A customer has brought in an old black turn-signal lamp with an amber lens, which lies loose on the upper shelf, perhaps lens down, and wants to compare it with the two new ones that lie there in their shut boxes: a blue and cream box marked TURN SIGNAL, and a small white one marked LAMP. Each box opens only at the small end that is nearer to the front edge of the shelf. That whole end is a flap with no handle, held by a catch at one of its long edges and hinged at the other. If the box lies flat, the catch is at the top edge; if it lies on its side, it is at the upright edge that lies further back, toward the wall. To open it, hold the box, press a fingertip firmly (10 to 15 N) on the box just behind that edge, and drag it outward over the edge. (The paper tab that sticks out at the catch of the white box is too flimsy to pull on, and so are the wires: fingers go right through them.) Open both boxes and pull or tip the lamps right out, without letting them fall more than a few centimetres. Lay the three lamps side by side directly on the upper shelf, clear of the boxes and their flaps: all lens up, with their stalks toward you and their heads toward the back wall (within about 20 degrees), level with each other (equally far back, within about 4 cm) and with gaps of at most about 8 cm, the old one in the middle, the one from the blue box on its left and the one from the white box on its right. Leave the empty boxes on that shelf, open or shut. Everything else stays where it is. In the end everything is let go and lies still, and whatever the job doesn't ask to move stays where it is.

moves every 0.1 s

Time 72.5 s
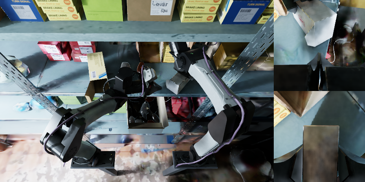C558 R568657376551567554573498432055 L533659353596512523523502403000

R495502502498498504490 L493503504497499500500
R495501502498498504490 L493502505497499500500
R495501502498498503490 L494502504
R495501502498498503490 L497501502
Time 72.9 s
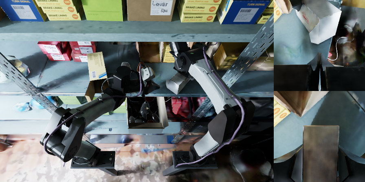C558 R568657376551568553573499432055 L530660355596513524524501403000

R495501502498498503490
R495501502498498503490
R495501502498498503490
R495501502498498503490
R495501502498498503490
R495501502498498503490
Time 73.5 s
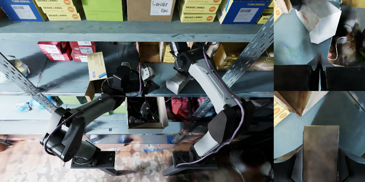C558 R568657376551568553573499432055 L530660355596513524524500403000

R495501502498498503490
R495501502499498503490
R495501502499498503490
R495501502499498503490
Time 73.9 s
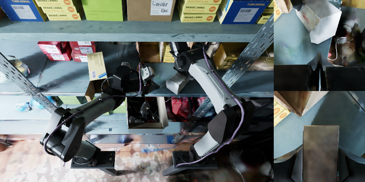C558 R568657376551568553573499432055 L530659355596513524524499403000

R495501502499498503490
R495501502499498503490
R493500496498492503490 L506503500
R492500489498486503490 L513504500500501500500
R490499484498480503490 L519505500500502501500
R489498478497475502490 L523507501
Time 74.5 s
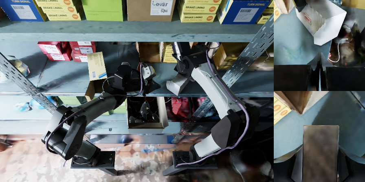C558 R568657375547567557576502435055 L531660356596513523524499403000

R491502483496479500490 L526507499500502501500
R493506489496484499490 L525508500
R495505494496489498490 L518506502
R495505495496492498490 L511504502
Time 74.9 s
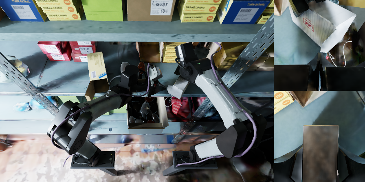C558 R566657372539568562583503444055 L538662355597515520520497402000

R494505496495493499490 L515501499
R492505497496493499490 L523501494
R490505498496493499490 L530501490
R488505499496493499490 L531502490
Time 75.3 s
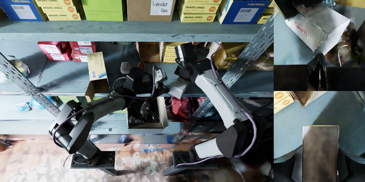C558 R566657372539568562584503445055 L543662352597516520521497402000

R487505501496493499490 L529501492502497500500
R485505502496494499490 L533501486
R483505502496495500490 L528500477502502499500
R481505503497496502490 L523500468501506498500
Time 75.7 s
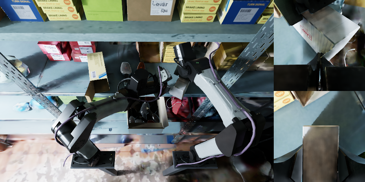C558 R566657372541567562585497447055 L546663354594517530530500405000

R479505504498497504490 L519500460501508498500
R478506505498497505490 L517500452501510497500
R478506505499497505490 L516499446500512497500
R478506504499497506490 L516499440499515497500
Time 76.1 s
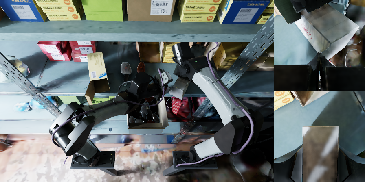C558 R566657372542567561585494447055 L545663353591517537537502407000

R479506505500497507490 L516499440499517497500
R479506505500497507490 L516499440498518497500
R479506506500497507490 L516500441498519497500
R479506506500497507490 L516499442498519497500
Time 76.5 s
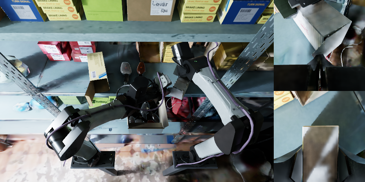C558 R566657372542568560585494447055 L543663350591517539539502408000

R479506506500497507490 L516499442498520497500
R479506506500497507490 L516499443498519497500
R479506506500496507490 L505501461499512498500
R479506506500496506490 L496503476500505499500
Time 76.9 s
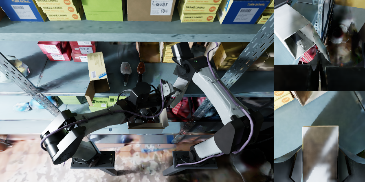C558 R566657372542568560584495446055 L547662336596515524524500403000

R479506506500495506490 L494503481
R480506506500495506490 L495503481
R480506506500495506490 L495504480
R480506506500495506490 L495505480
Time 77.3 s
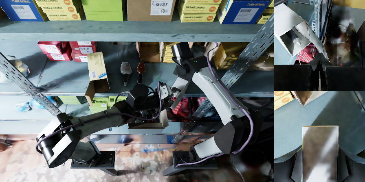C558 R566657372542568560584495446055 L546661333596514522522500403000

R480506505500495506490 L494506481
R480506505500495506490 L494506483
R480506505499495506490 L494507484
R480506505499495506490 L493508484
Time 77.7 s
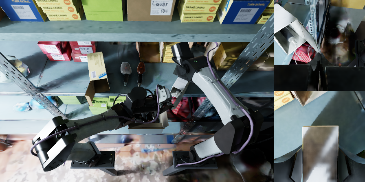C558 R566657372542568560584495446055 L544660330597513520520500402000

R485505502499495506490 L489507489499493501500
R489503500500495506490 L485506495499486501500
R489503500500495506490 L487506498499487501500
R492502498500495506490 L487507502500485501500
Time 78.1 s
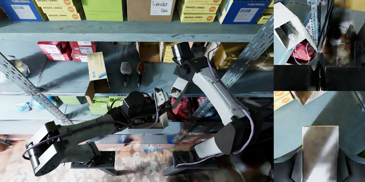C558 R566657372542568561584496446055 L542659327596512526526500403000

R495501497499495505490 L487509504500484501500
R497501496499495505490 L486510503499484502500
R497500496499494504490 L488508503499488501500
R495500496499494503490 L488507504500488501500
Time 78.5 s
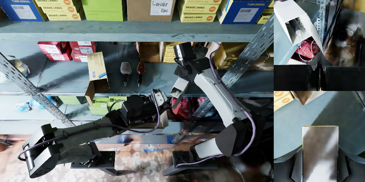C558 R566657372540568561584499446055 L540658328592512537537500407000

R495500496498494502490 L487508503500487501500
R495500496498495501490 L486508501500486501500
R496500496498495501490 L487507501500487501500
R495500496498495501490 L489507502500490501500
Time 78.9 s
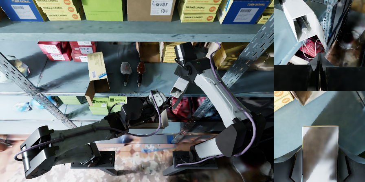C558 R566658372539568562584500446055 L537658329588512546546500411000

R496500496498495501490 L491509502500493501500
R496500496498495501490 L493510500500495502500
R496500496498495501490 L494510498500497502500
R496500496498495501490 L495509497
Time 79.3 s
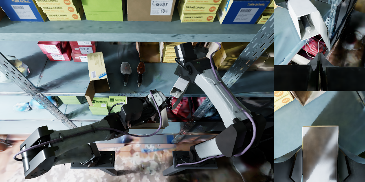C558 R566658372539568562584500446055 L536658330586512550550500414000

R496500496498495501490 L496508497
R496500496498495500490 L497506497
R496500496498495500490 L498503499
R496500496498495500490
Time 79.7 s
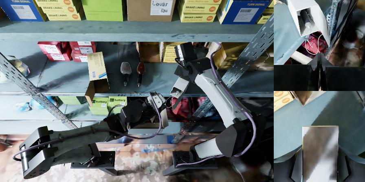C558 R566658372539568562584501446055 L535660329585514551551501414000

R496500496498495500490
R496500496498495500490
R496500496498495500490
R496500496498495500490
R496500496498495500490
R496500496498495500490
R496500496498495500490
R496500496498495500490
R496500496498495500490
R496500496498495500490 L509500510501492499500
R496500496498495500490 L518502521501484498500
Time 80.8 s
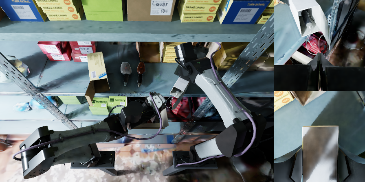C558 R566658372539568562584501446055 L536661330583514553554502416000

R496500496498495500490 L528504524501478498500
R496500496498495500490 L532498526502474497500
R496500496498495500490 L534487515503475493500
R496500496498495500490 L534483505503477492500
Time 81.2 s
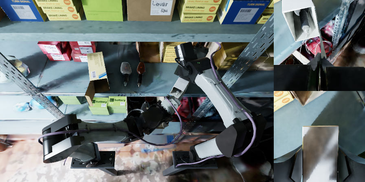C558 R566658372539568562584501446055 L547665332572514567568505426000

R496500496498495500490 L534487497502478493500
R496500496498495500490 L534491494502479494500
R496500496498495500490 L512496508501482495514
R496500496498495500490 L491499520501485496514
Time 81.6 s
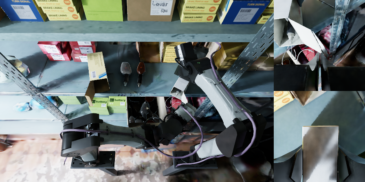C558 R566658372539568562584501446055 L557663328563510577577504436008

R496500496498495500490 L478500526501488497511
R496500496498495500490 L481502523500491498500
R496500496498495500490 L482502519500493499514
R496500496498495500490 L484498516500495498514
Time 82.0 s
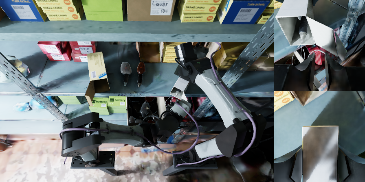C558 R566658372539568562584501446055 L553664333558509581581504442023

R496500496498495500490 L484497516500495498509
R496500496498495500490 L485498515500495498500
R496500496498495500490 L488499513500496499500
R496500496498495500490 L489500512500497499500
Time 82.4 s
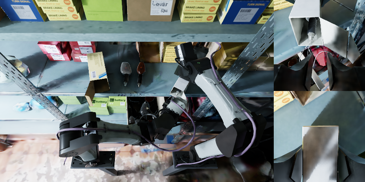C558 R566658372539568562584501446055 L549664336555507583583503445027

R496500496498495500490 L489500512
R496500496498495500490 L489500512
R496500496498495500490 L491499510
R496500496498495500490 L494499508
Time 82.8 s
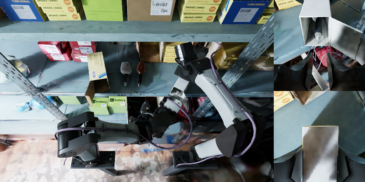C558 R566658372539568562584501446055 L546664338553507585585502447027

R496500496498495500490 L497499506
R496500496498495500490 L498500505
R496500496498495500490 L498500505
R496500496498495500490 L498501505
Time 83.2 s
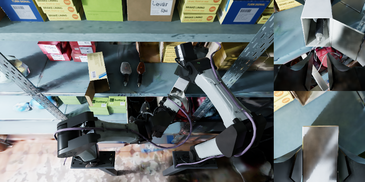C558 R566658372539568562584501446055 L546664339553507585585502447027

R496500496498495500490 L498501504
R496500496498495500490
R496500496498495500490
R496500496498495500490
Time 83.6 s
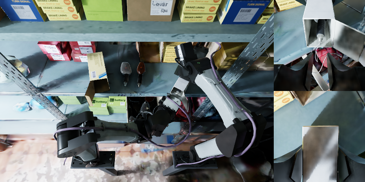C558 R566658372539568562584501446055 L546664339553507584585502447027

R496500496498495500490
R496500496498495500490
R496500496498495500490
R496500496498495500490
R496500496498495500490 L505502509501499500500
R496500496498495500490 L509503518
R496500496498495500490 L514504523
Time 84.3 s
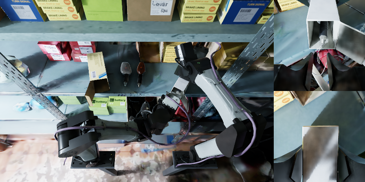C558 R566658372539568562584501446055 L545665343552507585585502448027

R496500496498495500490 L520505524
R496500496498495500490 L523501521
R496500496498495500490 L522498519502502499500
R496500496498495500490 L521498517502502499500
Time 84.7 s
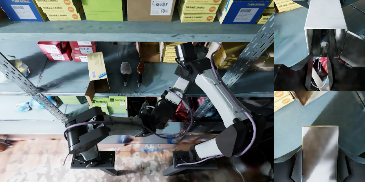C558 R567657372539568562585500447055 L549666348551508585586502448027

R495500495498496501490 L521498519
R494500494497496501490 L518498518
R491501492497496502490 L515497515
R488503491496495503490 L512497513502501498472
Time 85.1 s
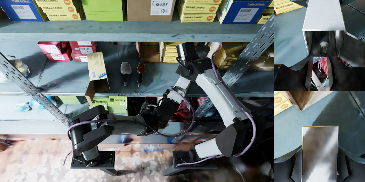C558 R569657373541566563584499446055 L551667349553508584584503446020

R488503490496495503490 L512497512502500498472
R488503490496494503490 L508497514502498498487
R488503489495495503490 L504496515502496498500
R488503489495495503490 L504496515502496498500
R488503489495495503490 L504496515502496498500
R488503489495494503490 L500496509502496498500
R488503489495494503490 L496497502502496498500
R488503489495495503490 L493497497502496498500
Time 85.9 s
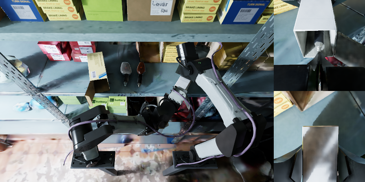C558 R568657373541566563584500446055 L553667348556508583583502444000

R488503489495495503490 L491497494502496498500
R489503489495495502490 L490497491501496499500
R491500491497496501490 L493496494501496499500
R492500491497496501490 L494495493501497499500
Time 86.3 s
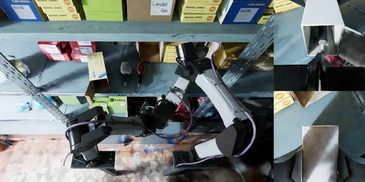C558 R567657373539568563585500447055 L550667348554507584584502446000

R494500492497497501490 L496496491
R494500492497497501490 L496498488
R494500492497497501490 L497498488
R494500492497497501490 L496498488
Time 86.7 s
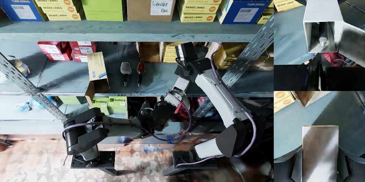C558 R567657372538568563585500448055 L548667345553507584584503446000

R495500493497497501490 L497498491
R496500494497498501490 L499497493
R497500494497498501490 L501497495
R497500494497498501490 L501498495
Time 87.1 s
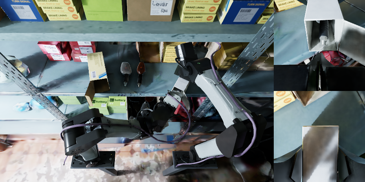C558 R566657372538568563586500448055 L547667345553507584585503447000

R497500495498498501490 L501498495
R497500495498498501490 L501498495
R497500495498498501490 L501498496
R497500495 L500498499
